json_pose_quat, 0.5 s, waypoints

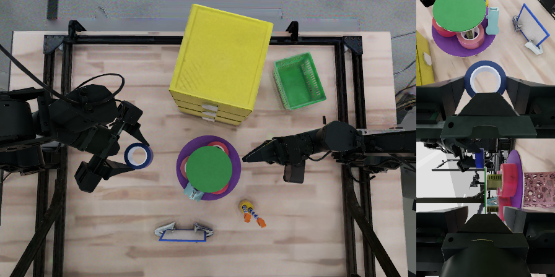R -3 -103 157, -25 97 0, -1 0 -100, 53. L 4 154 185, -31 -53 -79, -86 50 0, 58. Camera 1 3 699, 8 -2 -100, 0 -100 2
{"right": {"position": [-0.003, -0.103, 0.157], "rotation": [0.702, -0.701, -0.086, 0.090], "gripper": 0.053}, "left": {"position": [0.004, 0.154, 0.185], "rotation": [0.281, 0.472, -0.821, 0.159], "gripper": 0.058}}

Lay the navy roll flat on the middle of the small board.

{"right": {"gripper": 0.054}, "left": {"position": [0.004, 0.154, 0.205], "rotation": [0.281, 0.472, -0.820, 0.159], "gripper": 0.045}}
